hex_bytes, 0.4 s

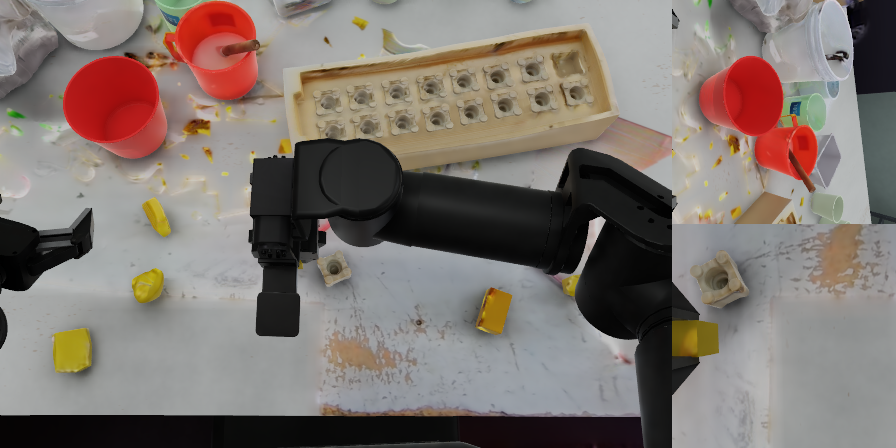R -64 779 171, 0 100 0, -100 0 2, 26. L -339 650 209, 19 57 80, 97 4 -25, 107. Camera 857, -1 97 26, 100 1 0

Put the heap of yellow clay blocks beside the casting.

8007FA8C5800800800D24800800800800800800000
